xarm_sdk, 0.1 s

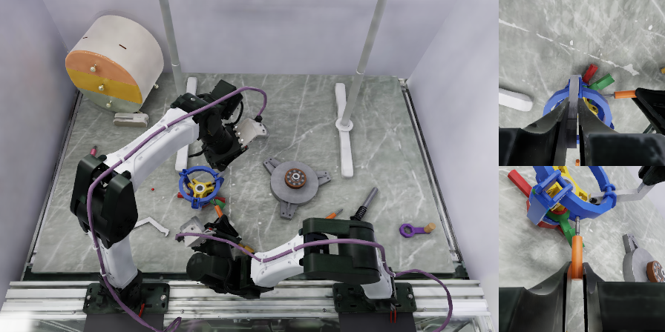R 184 83 68, 95 24 -20, 32 -71 63, 11. L 303 77 148, 12 -35 -93, -93 -36 1, 9. Camera -175 42 954, 51 -4 -86, -1 -100 4
right.set_servo_cartesian([183.5, 82.8, 67.8, 107.5, -48.4, 91.2])
right.set_gripper_position(107)
left.set_servo_cartesian([303.2, 77.1, 148.2, 179.1, -21.8, -68.9])
left.set_gripper_position(84)

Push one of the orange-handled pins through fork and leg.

right.set_servo_cartesian([186.9, 79.0, 64.3, 106.9, -46.9, 90.7])
right.set_gripper_position(0)
left.set_servo_cartesian([303.4, 76.7, 149.6, 179.5, -22.2, -69.0])
left.set_gripper_position(0)
